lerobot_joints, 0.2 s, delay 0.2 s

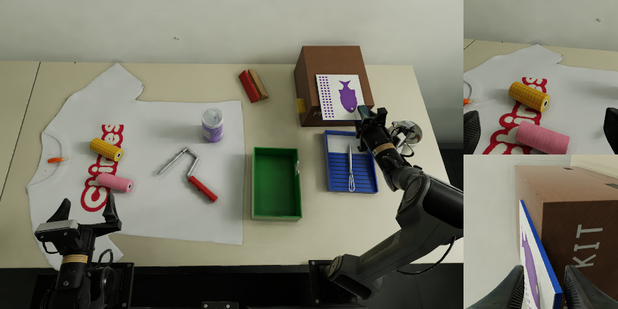R joints -31 106 -44 -50 -58 112, 442 -409 136, 96 15 -24, -23 -4 -97, 34. L joints 5 -2 -1 1 20 -4, 178 316 178, 97 9 -25, 11 -99 6, 100. Camera 2 -1 874, 39 -3 -92, -2 -100 3
{"right_j1.pos": -31.2, "right_j2.pos": 106.4, "right_j3.pos": -44.0, "right_j4.pos": -50.2, "right_j5.pos": -58.1, "right_j6.pos": 112.4, "right_grip.pos": 34, "left_j1.pos": 5.1, "left_j2.pos": -1.7, "left_j3.pos": -0.5, "left_j4.pos": 0.5, "left_j5.pos": 19.7, "left_j6.pos": -4.1, "left_grip.pos": 100}

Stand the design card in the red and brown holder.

{"right_j1.pos": -31.2, "right_j2.pos": 106.4, "right_j3.pos": -44.1, "right_j4.pos": -50.0, "right_j5.pos": -58.5, "right_j6.pos": 112.4, "right_grip.pos": 0, "left_j1.pos": 5.1, "left_j2.pos": -1.7, "left_j3.pos": -0.5, "left_j4.pos": 0.5, "left_j5.pos": 19.7, "left_j6.pos": -4.1, "left_grip.pos": 100}
